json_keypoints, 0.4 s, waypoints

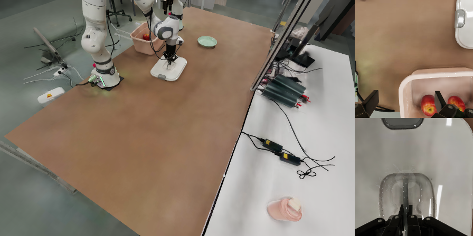R 291 -128 46, -2 -2 -100, 99 13 -3, 8. L 80 189 278, -2 1 -100, 8 -100 -1, 88. Camera 856 -1156 868, -24 55 -80, 88 47 6
{"right": {"points": [294.0, -126.2, 165.5, 277.3, -130.3, 45.9, 305.2, -126.5, 45.2]}, "left": {"points": [82.6, 187.6, 397.9, 84.6, 134.8, 277.4, 75.5, 242.4, 278.5]}}

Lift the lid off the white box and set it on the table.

{"right": {"points": [295.5, -115.6, 154.1, 263.5, -120.6, 34.0, 328.1, -112.0, 34.1]}, "left": {"points": [-2.3, 120.9, 375.2, 3.4, 67.4, 255.1, -10.1, 174.6, 255.3]}}
